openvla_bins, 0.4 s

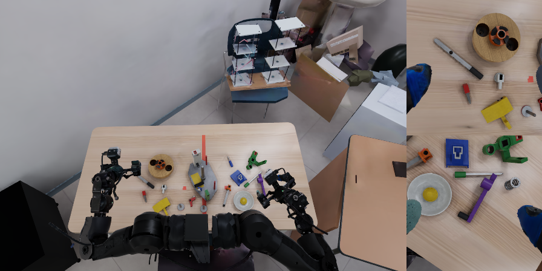R 272 210 1036, -25 -10 96, 79 -59 14, 93. L -320 128 1049, 13 -15 98, 98 -13 -15, 93. Camera 1224, -2 -52 -86

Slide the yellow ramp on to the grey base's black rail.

128 128 128 128 128 128 255 140 148 135 125 124 120 230
